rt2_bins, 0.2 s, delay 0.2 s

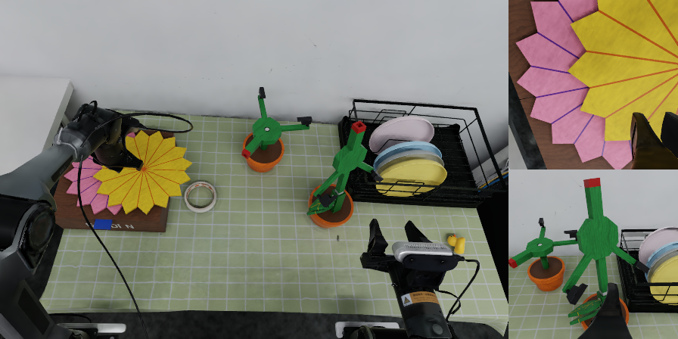R 196 -305 327, 96 -2 -28, -2 -100 -1, 58. L 395 276 168, 11 16 -98, -28 -94 -19, 15. Camera 5 -2 893, 47 -7 -88, -1 -100 8

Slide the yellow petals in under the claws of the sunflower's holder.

0 128 128 128 128 128 128 107 118 106 142 155 116 101 169
